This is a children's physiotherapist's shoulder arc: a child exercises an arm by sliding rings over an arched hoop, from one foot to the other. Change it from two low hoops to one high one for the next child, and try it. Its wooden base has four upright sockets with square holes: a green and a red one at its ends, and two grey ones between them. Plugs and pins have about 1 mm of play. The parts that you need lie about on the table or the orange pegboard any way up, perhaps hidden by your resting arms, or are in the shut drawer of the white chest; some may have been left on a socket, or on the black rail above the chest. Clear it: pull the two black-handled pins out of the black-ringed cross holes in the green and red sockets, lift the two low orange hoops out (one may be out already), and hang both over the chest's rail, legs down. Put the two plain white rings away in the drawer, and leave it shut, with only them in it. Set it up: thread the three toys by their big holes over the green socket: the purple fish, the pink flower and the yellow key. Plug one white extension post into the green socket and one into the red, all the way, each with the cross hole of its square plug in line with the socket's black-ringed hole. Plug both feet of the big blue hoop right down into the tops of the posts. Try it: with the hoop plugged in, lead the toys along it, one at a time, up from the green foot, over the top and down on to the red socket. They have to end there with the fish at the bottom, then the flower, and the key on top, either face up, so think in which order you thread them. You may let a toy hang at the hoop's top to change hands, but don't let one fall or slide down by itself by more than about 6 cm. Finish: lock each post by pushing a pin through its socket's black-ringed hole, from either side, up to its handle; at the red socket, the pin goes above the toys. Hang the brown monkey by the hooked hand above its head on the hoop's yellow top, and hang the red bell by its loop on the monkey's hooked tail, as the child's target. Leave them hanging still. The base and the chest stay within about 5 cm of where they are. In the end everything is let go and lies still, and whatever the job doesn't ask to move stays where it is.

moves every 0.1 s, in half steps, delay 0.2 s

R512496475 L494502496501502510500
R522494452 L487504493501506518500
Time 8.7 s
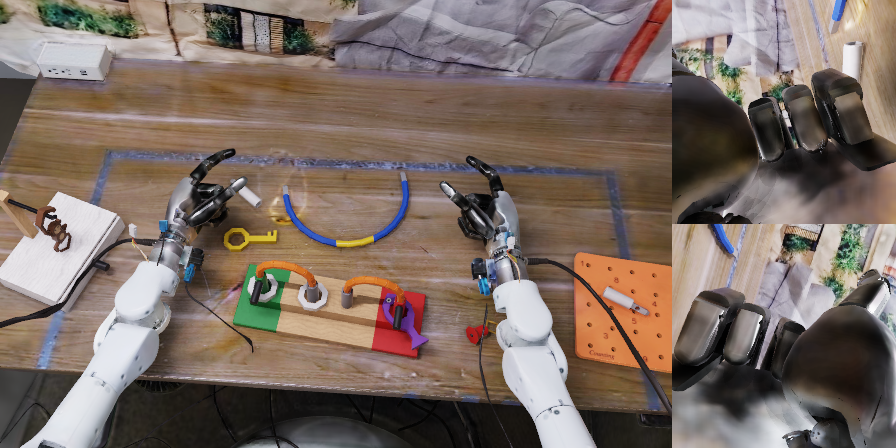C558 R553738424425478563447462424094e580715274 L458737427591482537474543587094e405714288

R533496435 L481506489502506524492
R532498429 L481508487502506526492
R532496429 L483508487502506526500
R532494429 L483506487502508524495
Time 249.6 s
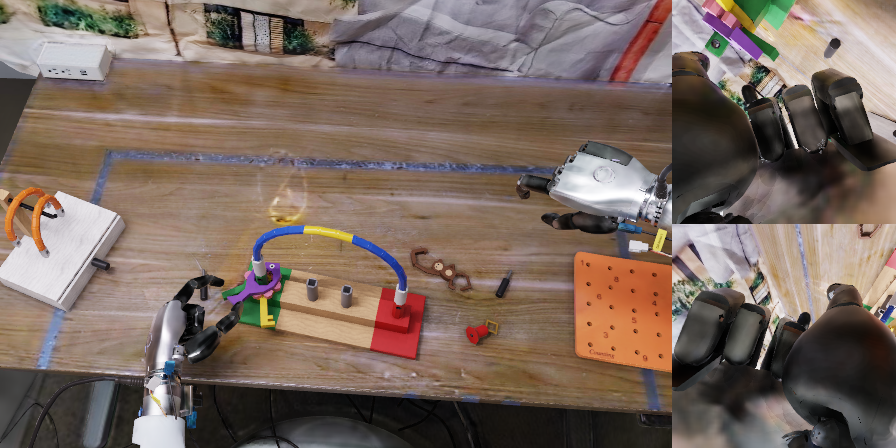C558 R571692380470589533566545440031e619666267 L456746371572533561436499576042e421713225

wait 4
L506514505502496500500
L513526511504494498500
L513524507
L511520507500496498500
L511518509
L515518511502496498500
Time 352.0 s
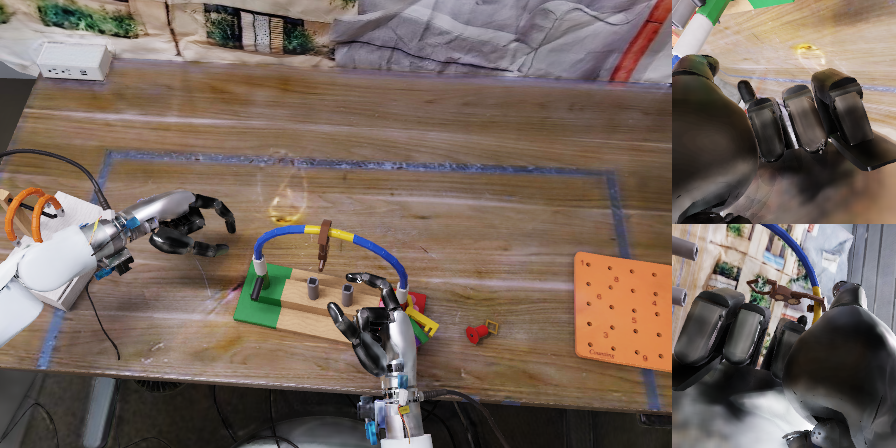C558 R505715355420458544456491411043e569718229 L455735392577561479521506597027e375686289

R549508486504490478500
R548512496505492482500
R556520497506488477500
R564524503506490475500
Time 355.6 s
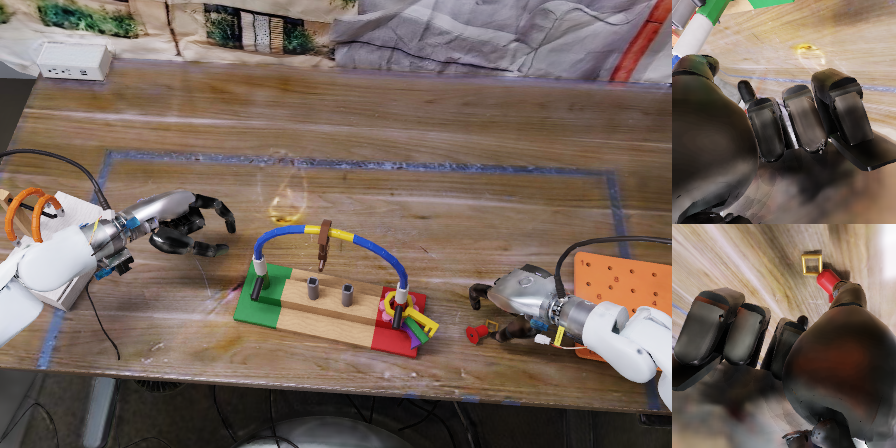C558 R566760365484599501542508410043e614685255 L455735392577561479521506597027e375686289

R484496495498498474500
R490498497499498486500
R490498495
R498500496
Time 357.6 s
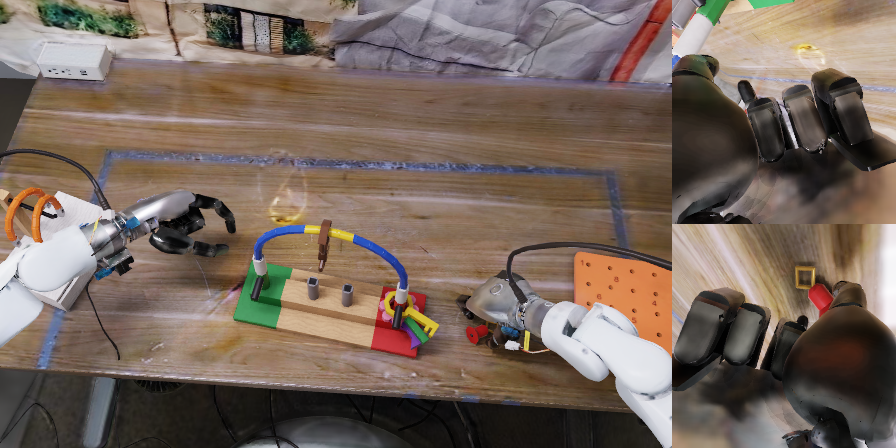C558 R564766364503600500545499411043e612687256 L455735392577561479521506597027e375686289

R498516500
R500516500
R500512498
R498506498500500500460
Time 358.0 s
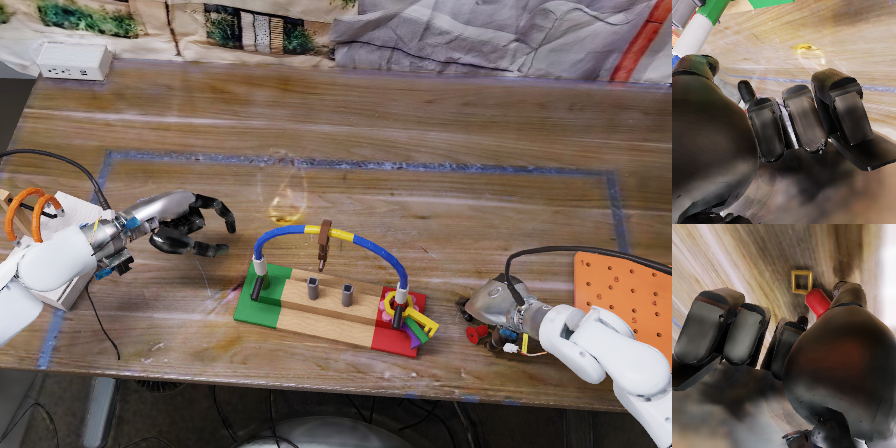C558 R564769364503600500545499411043e612688256 L455735392577561479521506597027e375686289

R498502500500500500460
R498502500500500500482
R498502500500500500487
R498502500500498500487
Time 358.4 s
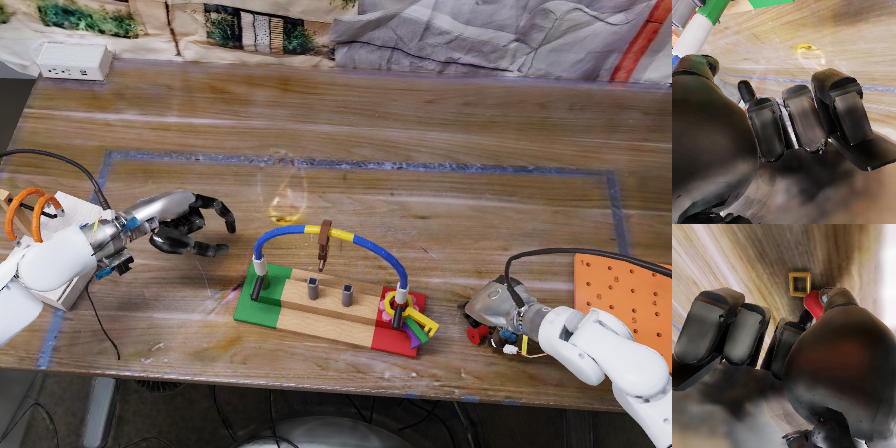C558 R564770364503600500545499411016e612688256 L455735392577561479521506597027e375686289

R498502500500500500487
hold
hold
hold
hold
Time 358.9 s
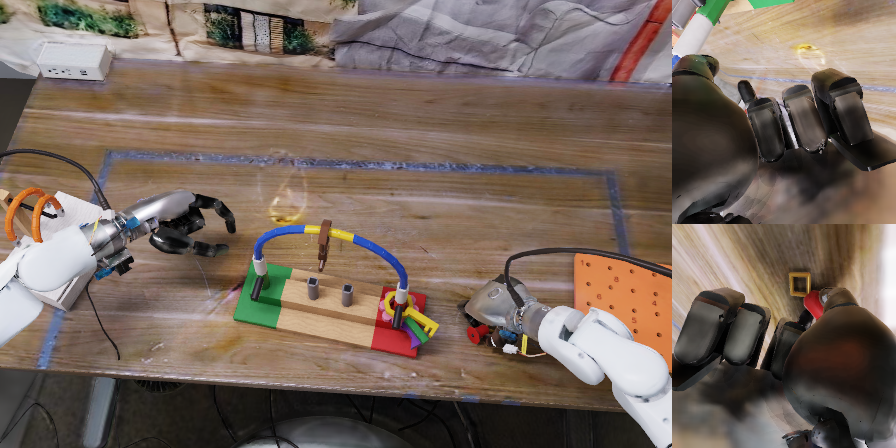C558 R564770364503600501545499411016e612688256 L455735392577561479521506597027e375686289

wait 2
R498484498
R498466500500498500490
R494434502504490494490
R490414505507486489490
R472404496511476487490
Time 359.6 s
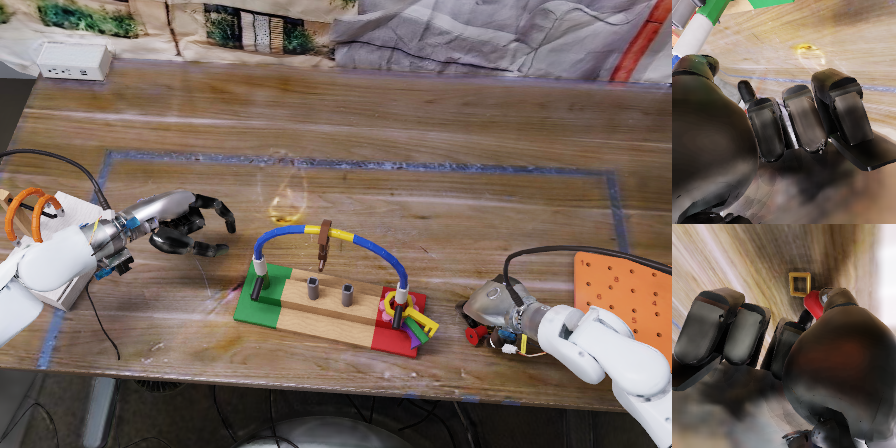C558 R563765363504600500547498412016e613686256 L455735392577561479521506597027e375686289

R459406483513470487490
R441418471515468489490e505488486
R431432463517468493490e498506478
R425452466516470497490
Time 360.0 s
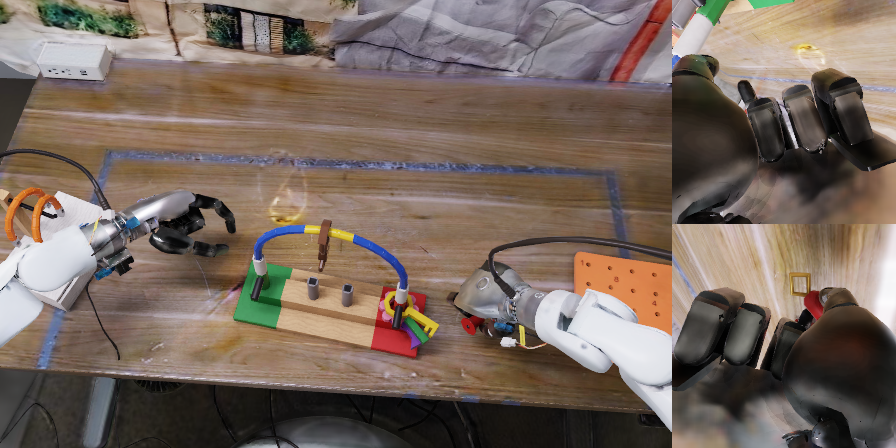C558 R556747360513599509562500422016e616680256 L455735392577561479521506597027e375686289

R429466472516474495490
R438476477514478495490
R430484480512478497490e490524505
R426490484514478495490e487532515
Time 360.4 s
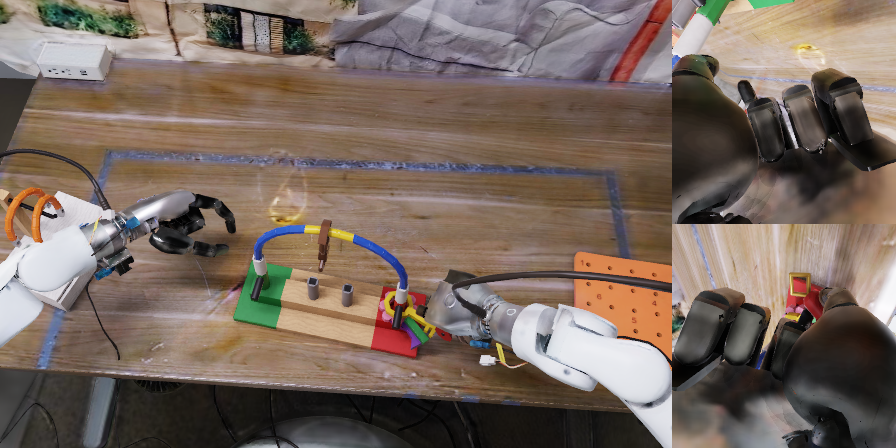C558 R542740354513597522575505435016e615681254 L455735392577561479521506597027e375686289

R429490488512480495490
R427492492514478495490
R424496500517478493490
R428498500514480495490
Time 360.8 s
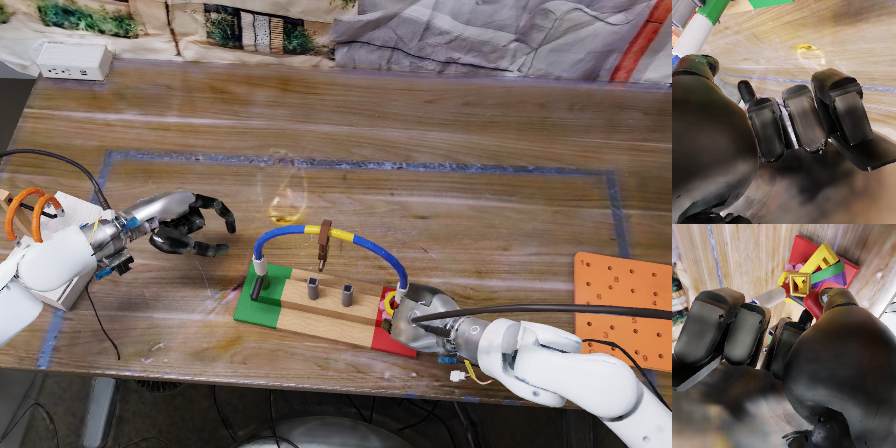C558 R530739352514593533584506446016e613686257 L455735392577561479521506597027e375686289

R426498504513480493490
R429498514519480490490
R436496507516484495490
R435496509517484493490
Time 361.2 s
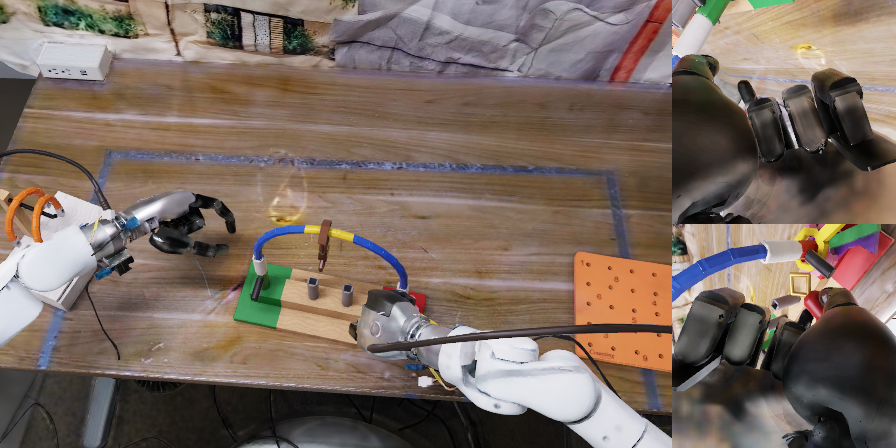C558 R517739354516588546591506458016e608693264 L455735392577561479521506597027e375686289

R433494519523484488490
R445494508516488495490
R452494504516490495490
R459492513521490492490
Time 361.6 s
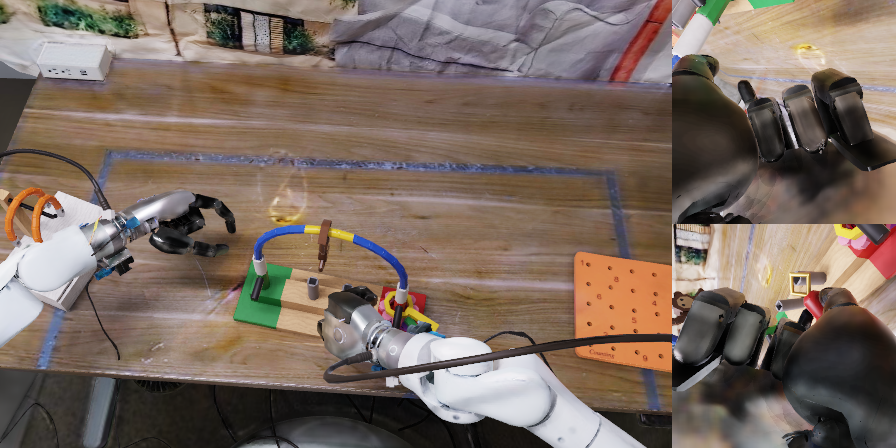C558 R505739357515580558594505468016e601700269 L455735392577561479521506597027e375686289

R452492508518488495490
R462494503514492495490
R470494504514494495490
R474494502512494497490
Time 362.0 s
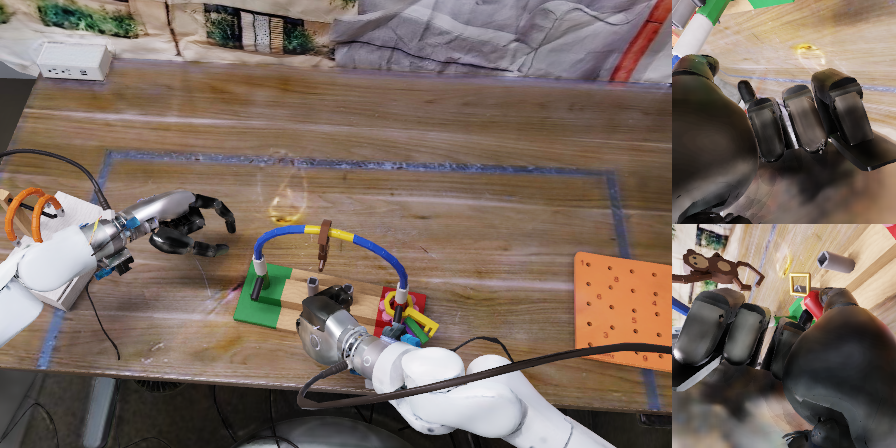C558 R499737360516571569596504473016e597704271 L455735392577561479521506597027e375686289

R478494502510494497490
R488496501506498498490
R488496501506498500490
R488494505508496497490
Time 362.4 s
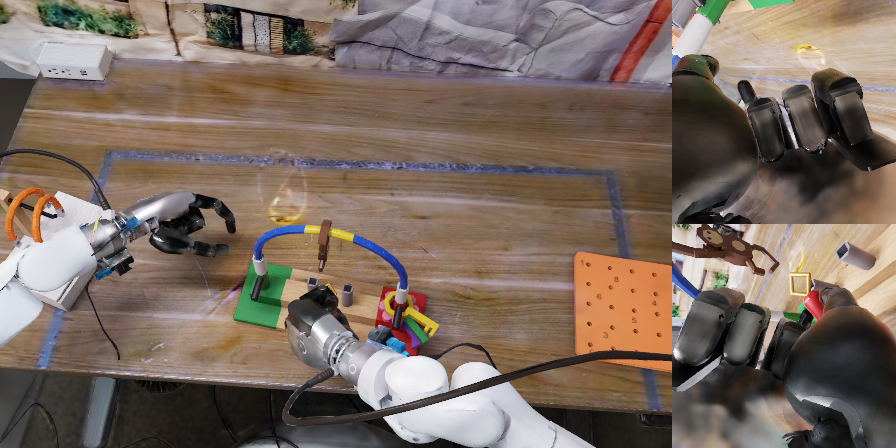C558 R495736360516565574597504476016e595706272 L455735392577561479521506597027e375686289

R488496503506496498490
R488496501506498498490
R490496503506498500490
R492498501
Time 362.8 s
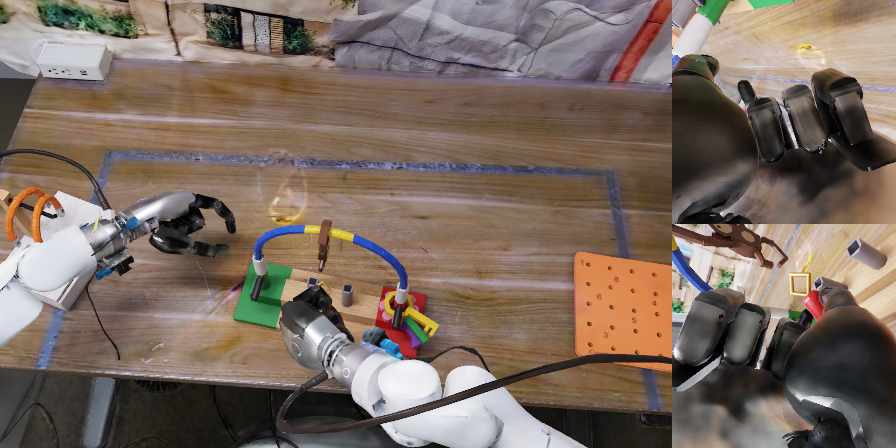C558 R493735361516561577597503478016e594707272 L455735392577561479521506597027e375686289

hold
hold
hold
R502494506498502498490
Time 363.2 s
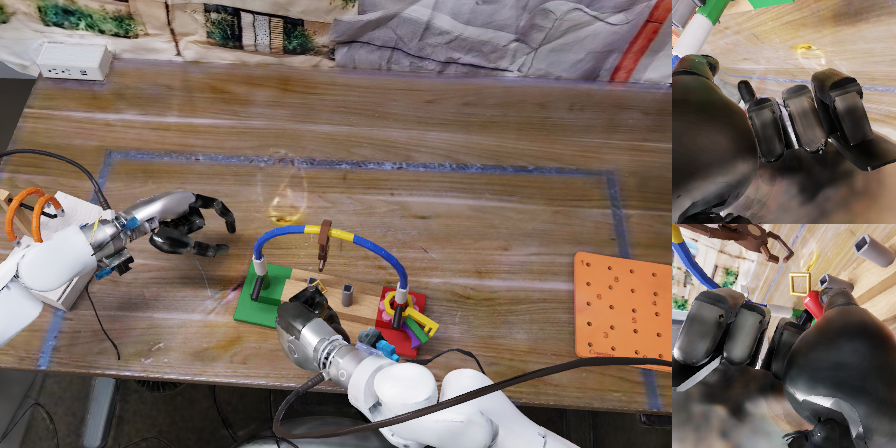C558 R492735361515560578598504479016e593707273 L455735392577561479521506597027e375686289

R501488512496504498490
R502484520
R506486524
R508490521
R506490522
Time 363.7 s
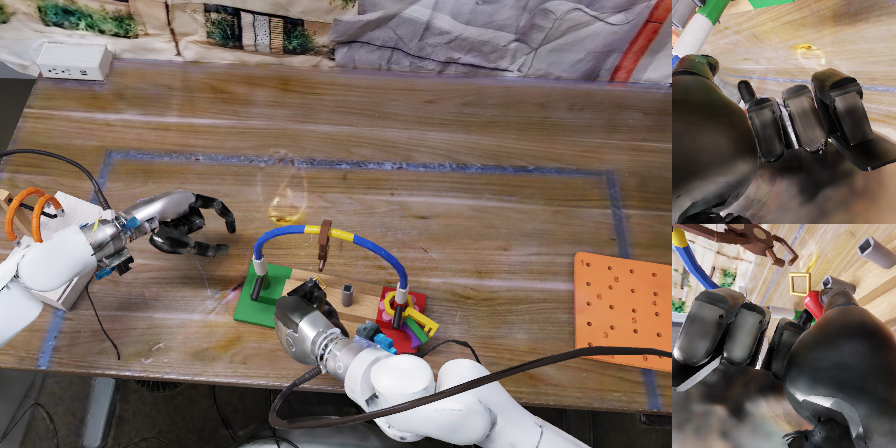C558 R492734363517562577597503477016e592707276 L455735392577561479521506597027e375686289

R506494522510502497490
R506500520518502497490
R498512506522500496490
R498520500524500494490
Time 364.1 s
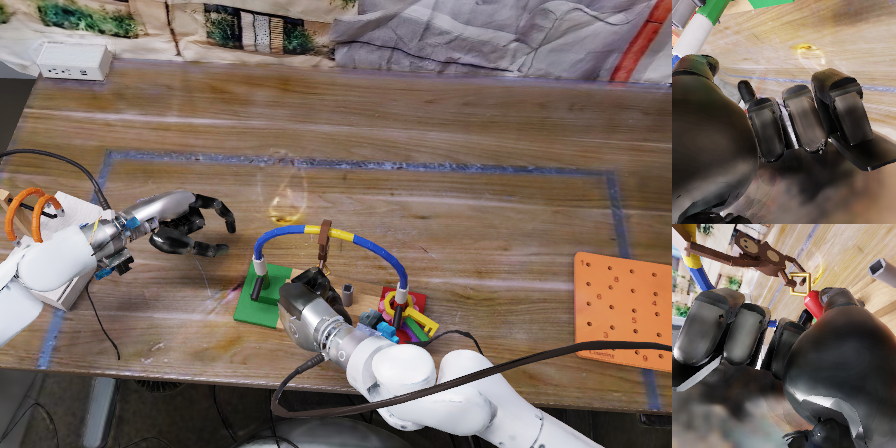C558 R494731369519555581597503476016e592707275 L455735392577561479521506597027e375686289

R496526498524500494490
R496528498524498494490
R498528498522498494490
R500528500522500494490
